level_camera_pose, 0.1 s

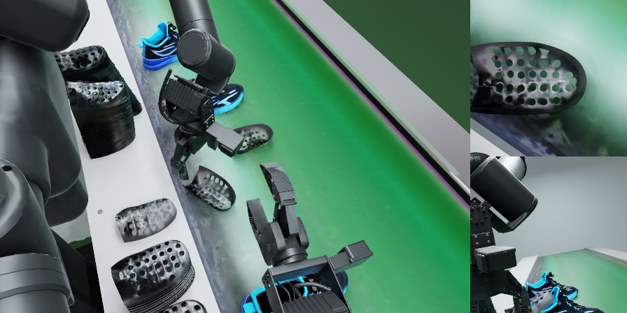R 39 504 319, -28 2 96, -16 98 -7, 108. L -91 702 477, 0 100 0, -57 0 -82, 108. Camera 793, 0 81 59, 100 0 0
R510626330472502596484598493108 L477676369500600500443500418108

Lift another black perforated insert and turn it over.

L477678369500600500443500418108
